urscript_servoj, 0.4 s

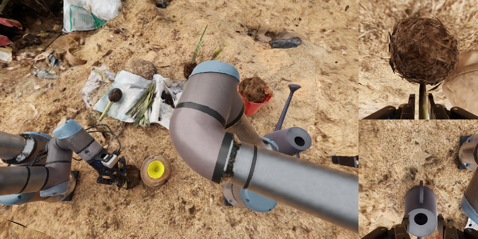R joints -21 -131 118 -73 -79 -109, 110 -674 320, 22 -1 -98, 3 100 0, 46. L joints 11 -88 157 -192 -129 44, 29 84 121, -55 -53 -64, 70 -71 -2, 21. Camera 46 -163 788, 38 2 -93, 2 -100 -1
servoj([-0.3661, -2.2930, 2.0677, -1.2727, -1.3717, -1.9050]) # right
rq_move(121) # right
servoj([0.1896, -1.5308, 2.7343, -3.3446, -2.2595, 0.7694]) # left
rq_move(194) # left

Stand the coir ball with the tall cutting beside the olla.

rq_move(123) # right
servoj([0.2666, -1.7221, 2.7033, -3.0653, -2.2961, 0.8576]) # left
rq_move(114) # left
